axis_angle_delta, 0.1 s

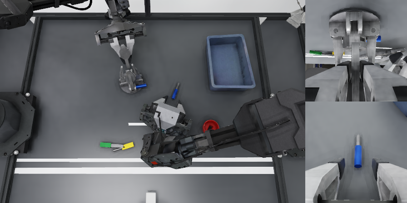R 74 -71 41, 85 -32 -42, -35 -94 0, 33. L 197 76 83, -73 -16 -66, 21 -98 1, 10. Camera -130 -14 704, 29 1 -96, 0 -100 -1

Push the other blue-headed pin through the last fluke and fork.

right position: 0.7 -0.3 -0.4; rotation: -0.31 -0.92 -0.25 1.5; gripper: 2.3
left position: 0.0 0.0 0.0; gripper: 0.0
